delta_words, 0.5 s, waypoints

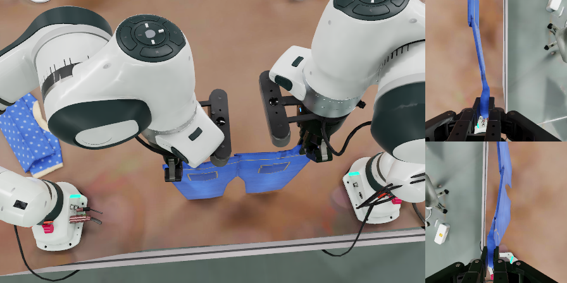R 174 647 171, 3 98 -18, -14 19 97, 12. L -75 659 141, -2 98 -18, 4 -18 -98, 12. Camera 1202, -1 96 27, 100 1 0

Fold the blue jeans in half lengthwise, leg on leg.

R right 54 down 5 near 102 tipaway 1 cw 2 close 11 L right 55 up 3 near 98 tipaway 1 ccw 3 tipright 1 close 12
